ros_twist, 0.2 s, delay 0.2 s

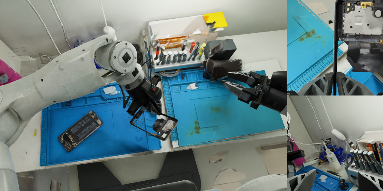R 331 -312 250, 63 76 -15, 67 -63 -39, 47. L 297 -91 162, -43 -42 -80, -70 71 1, 4. Camera 99 -12 834, 36 -6 -93, -16 -99 0

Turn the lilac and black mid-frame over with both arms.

right_twist: {linear: {x: -0.007, y: 0.033, z: 0.006}, angular: {x: 0.29, y: -0.09, z: 0.15}}
right_gripper: {position: 0.038}
left_twist: {linear: {x: 0.023, y: -0.027, z: 0.048}, angular: {x: -0.14, y: 0.27, z: 0.33}}
left_gripper: {position: 0.000}
